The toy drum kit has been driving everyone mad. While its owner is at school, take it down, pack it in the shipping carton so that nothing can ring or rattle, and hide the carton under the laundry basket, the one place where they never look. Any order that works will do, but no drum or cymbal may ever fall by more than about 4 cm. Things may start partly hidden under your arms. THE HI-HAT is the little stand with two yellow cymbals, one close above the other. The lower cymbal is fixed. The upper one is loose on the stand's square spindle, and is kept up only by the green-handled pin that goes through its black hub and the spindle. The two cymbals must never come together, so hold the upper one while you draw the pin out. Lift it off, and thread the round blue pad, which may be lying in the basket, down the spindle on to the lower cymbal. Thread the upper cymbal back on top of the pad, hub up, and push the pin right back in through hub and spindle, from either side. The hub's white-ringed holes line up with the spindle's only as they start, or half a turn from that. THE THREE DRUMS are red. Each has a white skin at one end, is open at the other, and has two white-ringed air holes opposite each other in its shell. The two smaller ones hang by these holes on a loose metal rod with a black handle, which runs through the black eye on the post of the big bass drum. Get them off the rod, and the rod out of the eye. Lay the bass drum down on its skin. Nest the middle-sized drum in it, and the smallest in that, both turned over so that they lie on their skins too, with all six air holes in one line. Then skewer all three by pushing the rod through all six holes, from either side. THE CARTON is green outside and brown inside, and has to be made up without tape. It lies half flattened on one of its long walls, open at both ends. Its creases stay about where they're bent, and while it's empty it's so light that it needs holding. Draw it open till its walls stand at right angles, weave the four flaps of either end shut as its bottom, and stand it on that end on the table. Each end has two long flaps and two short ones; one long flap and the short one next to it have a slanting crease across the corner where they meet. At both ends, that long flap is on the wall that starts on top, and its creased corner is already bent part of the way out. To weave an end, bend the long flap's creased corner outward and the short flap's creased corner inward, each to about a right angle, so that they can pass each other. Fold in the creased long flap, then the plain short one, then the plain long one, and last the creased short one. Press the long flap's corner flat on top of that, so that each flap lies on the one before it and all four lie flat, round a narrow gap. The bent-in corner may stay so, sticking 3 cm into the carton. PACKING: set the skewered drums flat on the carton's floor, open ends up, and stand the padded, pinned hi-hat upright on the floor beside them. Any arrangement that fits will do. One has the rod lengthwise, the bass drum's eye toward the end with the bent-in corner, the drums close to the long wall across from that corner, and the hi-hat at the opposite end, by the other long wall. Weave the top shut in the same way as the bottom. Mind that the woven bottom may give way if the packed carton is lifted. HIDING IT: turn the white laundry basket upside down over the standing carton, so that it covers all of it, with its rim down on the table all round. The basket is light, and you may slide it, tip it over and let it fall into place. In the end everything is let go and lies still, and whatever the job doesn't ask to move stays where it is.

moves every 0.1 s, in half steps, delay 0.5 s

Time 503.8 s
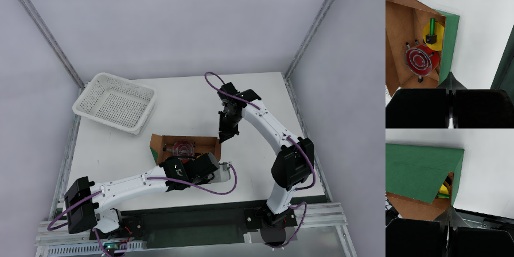C562 R530708345478598503597522489003 L506709313537586535513533406000

L515498545509506493500
L515502545509504493500
L511506543508502495500
L505510537506502498500
